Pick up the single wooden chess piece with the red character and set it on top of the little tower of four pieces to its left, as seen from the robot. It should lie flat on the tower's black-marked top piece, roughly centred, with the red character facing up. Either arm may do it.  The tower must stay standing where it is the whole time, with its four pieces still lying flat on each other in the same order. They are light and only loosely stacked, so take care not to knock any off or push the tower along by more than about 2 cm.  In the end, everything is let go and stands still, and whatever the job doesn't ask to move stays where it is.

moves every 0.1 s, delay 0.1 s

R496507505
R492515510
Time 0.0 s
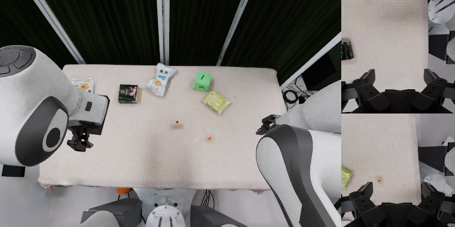C569 R570639276497600496487496401085e559551163 L445638288499600497489497401085e434552173

R483532520501500499500
R474549528
R467564532
R464572534
R466577534499502500500
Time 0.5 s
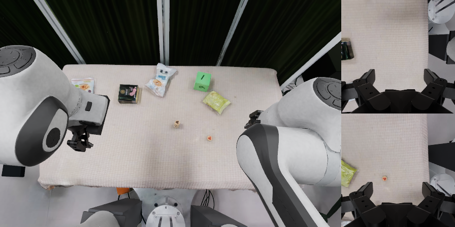C569 R562652286499600499488499401085e559547175 L445638288499600497489497401085e434552173

R467578533
R470580530
R472581528499502500500
R477580524
R480579522
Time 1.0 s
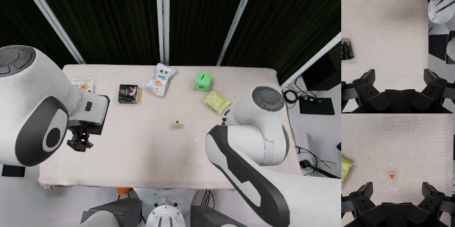C569 R552679296499600501487501401085e559545203 L445638288499600497489497401085e434552173

R486572517
R490567514499501499500
R493557510
R495548508
R497536506
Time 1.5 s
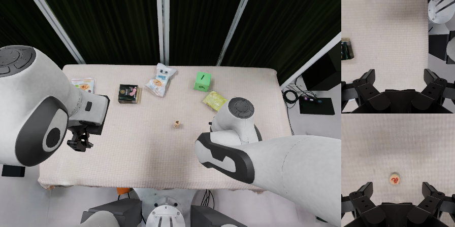C569 R549700299500600500487500401085e560549226 L445638288499600497489497401085e434552173

R499527505
R500517505
R500511504
R500507503
R500506502
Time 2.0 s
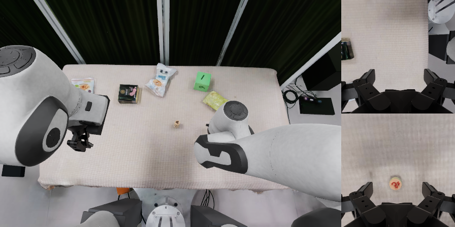C569 R549706300500600500487500401085e560552233 L445638288499600497489497401085e434552173

R500505502
R501506501
R501506501
R501506501
R500506501
R500506501
R500505501
R500505501
R500504501
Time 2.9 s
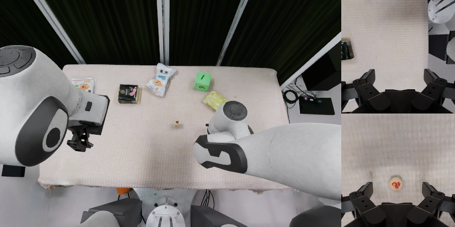C569 R548706300500600500487500401085e560553234 L445638288499600497489497401085e434552173

R500504501
R500504501
R500504501
R500504501
R500504501
R500503501
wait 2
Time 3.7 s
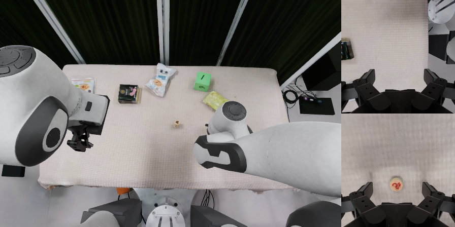C569 R549707300500600500486500401085e560553235 L445638288499600497489497401085e434552173

hold
hold
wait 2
R500499500500500500460
R501499500500500500460
R501499500500500500460
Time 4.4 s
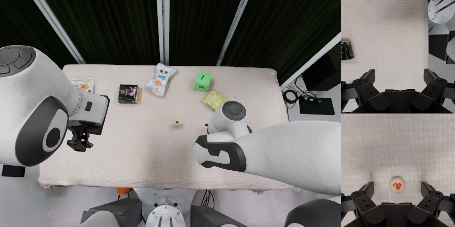C569 R549707301500600500486500401072e560553235 L445638288499600497489497401085e434552173

R501499500500500500460
R501499500500500500460
R501499500500500500460
R500499500500500500460
R500499500500500500463
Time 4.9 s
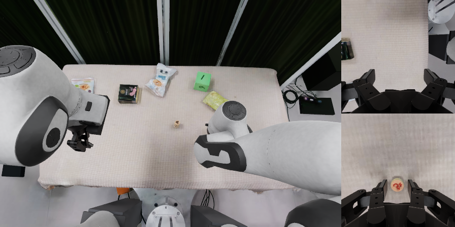C569 R549707301500600500486500401028e560553235 L445638288499600497489497401085e434552173

R500499500500500500472
R500500499500500500479
R500493499500500500478
R499485500500500500478
R492472503
R485460504
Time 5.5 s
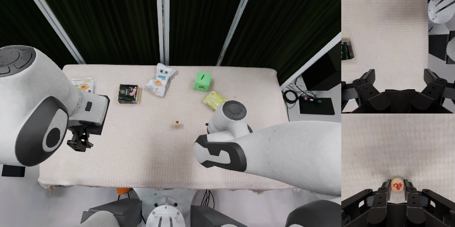C569 R549706302500600501486501401022e559552233 L445638288499600497489497401085e434552173

R470454507
R456452510
R445458513
R439466515
R440477515497501501490
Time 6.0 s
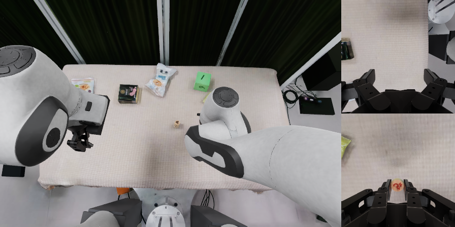C569 R535691308501600503487503401022e557549226 L445638288499600497489497401085e434552173

R443485515497501501490
R450492514496501501490
R455498514496501501490
R463501512496501501490
R468503510496500500490
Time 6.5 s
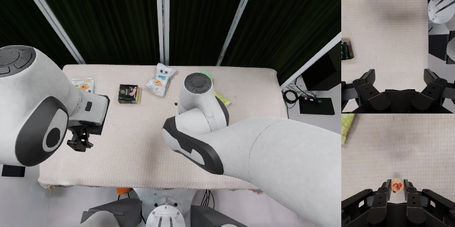C569 R517686314500600503487503401022e553550228 L445638288499600497489497401085e434552173

R477503507496500500490
R482503504496500499490
R489502501497500499490
R493501499
R496500497
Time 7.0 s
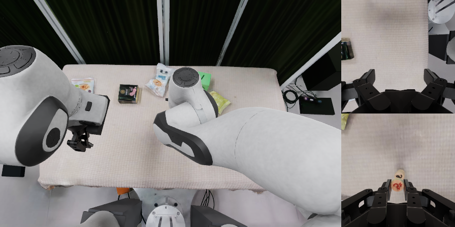C569 R511687317500600502486502401022e551552232 L445638288499600497489497401085e434552173

R497500496
R497500496
R497500496
R497500496
R497500496
R497500497
R498500498
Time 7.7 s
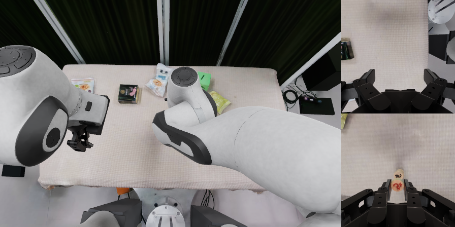C569 R510687316500600501487501401022e551553232 L445638288499600497489497401085e434552173

hold
hold
hold
hold
hold
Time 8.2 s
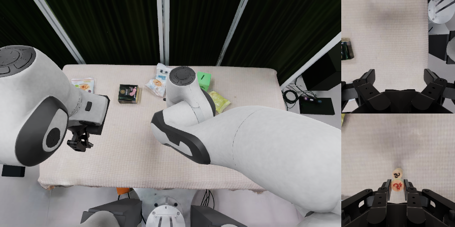C569 R510687316500600500487500401022e551553233 L445638288499600497489497401085e434552173

hold
hold
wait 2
R501504500
R503509500
R503514500
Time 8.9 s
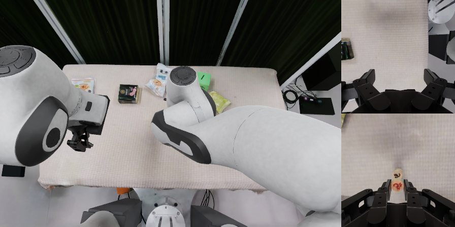C569 R510687316501600500487500401022e551553233 L445638288499600497489497401085e434552173

R503517500
R501518502
R500517503
R500515504
R500513505
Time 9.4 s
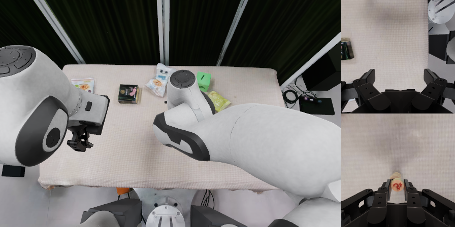C569 R511693315501600498487498401022e551555236 L445638288499600497489497401085e434552173

R500511505503501501490
R500509506503501501490
R501507506503501501490
R501505506
R501503506
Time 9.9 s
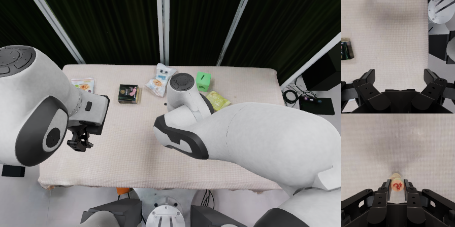C569 R511696315501600498487498401022e550556238 L445638288499600497489497401085e434552173

R501502506
R501502506
R501502504
R500502501
hold
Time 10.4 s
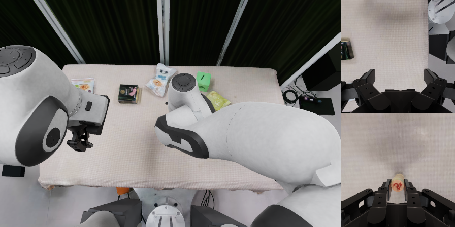C569 R511696317500600500486500401022e550556239 L445638288499600497489497401085e434552173

R499500498
R499500498
R500500498
R501500498
R502500498
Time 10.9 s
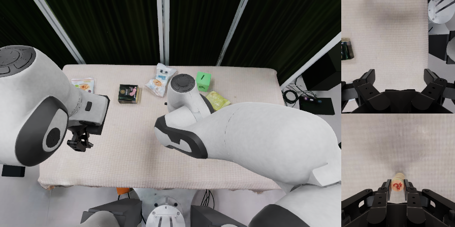C569 R511696317500600500486500401022e550556239 L445638288499600497489497401085e434552173

R502500498
R502500498
R501500498
R501499498500500500540
R501499498500500500540
R501499498500500500540
R501498499500500500540
R501498499500500500540
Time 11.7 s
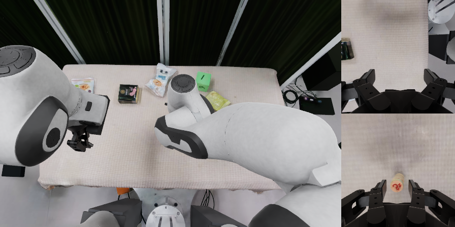C569 R511697316500600500486500401048e550556239 L445638288499600497489497401085e434552173

R501497500500500500537
R501491500500500500529
R501485500500500500520
R500472499500500500512
R501459499
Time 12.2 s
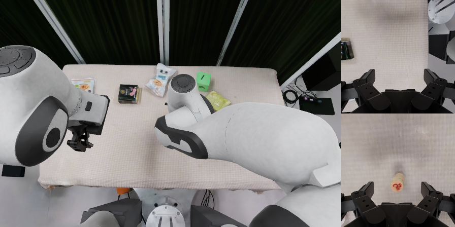C569 R511695317500600501486501401085e550555237 L445638288499600497489497401085e434552173

R501452497
R500449494
R499457493497499501500
R498467492497498501500
R498480492496498501500
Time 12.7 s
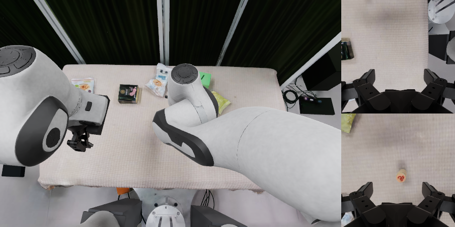C569 R511681318501600503484503401085e551552230 L445638288499600497489497401085e434552173

R498489493496498501500
R498494493496498501500
R498495493496498502500
R498495493496498502500
R498495494496497502500
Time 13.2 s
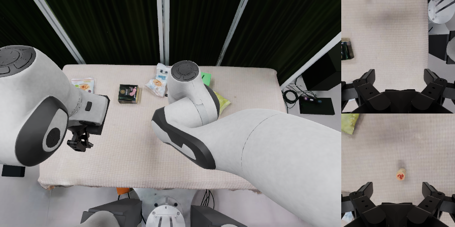C569 R511680318501600503484503401085e552551228 L445638288499600497489497401085e434552173

R498495494496497501500
R498495494496497501500
R498495494497498501500
R498494494497498501500
R498494494497498501500
R498494494497498501500
R498494494497498501500
R498494494497498501500
R499494495497498501500
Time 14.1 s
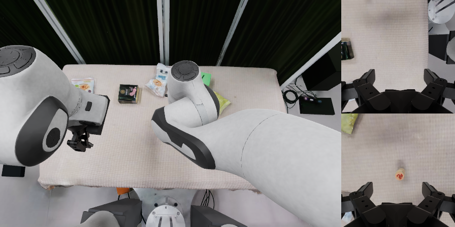C569 R511680317501600502485502401085e552550228 L445638288499600497489497401085e434552173

R500495497
R500496500
hold
hold
hold
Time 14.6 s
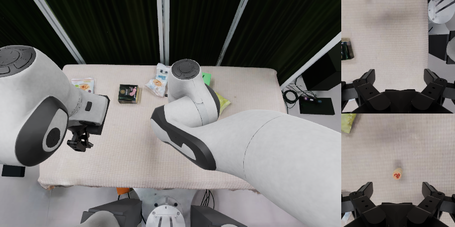C569 R511679316501600500486500401085e552550227 L445638288499600497489497401085e434552173

hold
hold
hold
